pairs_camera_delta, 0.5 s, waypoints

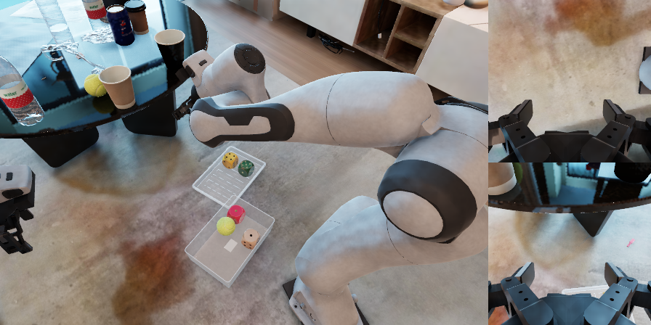R -157 -156 887, -51 15 84, 64 -60 49, 85. L -510 166 736, 1 65 76, 38 70 -61, 85. Camera 973, 0 -65 -76

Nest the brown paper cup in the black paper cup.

R: position x=-60 y=-45 z=-69 rotation rx=+9.1 ry=-30.5 rz=+0.2
